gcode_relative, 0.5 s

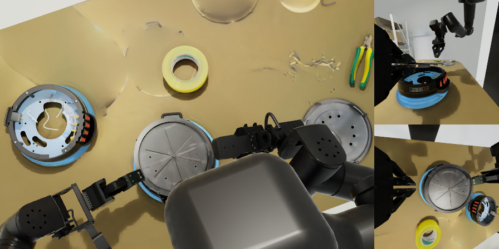R 206 -102 135, 9 39 -91, 99 -15 3, 7. L 220 144 136, 15 -96 -23, -4 22 -97, 6. Camera 151 38 1180, 14 -5 -99, -33 -94 0

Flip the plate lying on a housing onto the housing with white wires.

T1 G91 G1 X2.6 Y-112.5 Z-11.2 A-2.6 B1.6 C30.6 S21.3
T2 G91 G1 X19.6 Y29.2 Z59.3 A-11.6 B25.8 C10.0 S0.0
